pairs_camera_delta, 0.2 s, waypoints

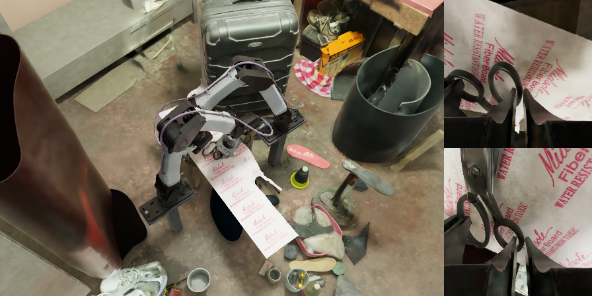R -2 28 1451, -12 28 95, 81 59 -7, 10. L -65 -9 1477, 5 62 78, -79 -45 41, 8. Camera 1566, 0 -52 -85

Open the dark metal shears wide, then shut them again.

R: position x=-21 y=+5 z=+9 rotation rx=+0.9 ry=-6.2 rz=+4.3 grip=-10 | L: position x=+2 y=+14 z=-2 rotation rx=-3.0 ry=-2.2 rz=-4.6 grip=-8
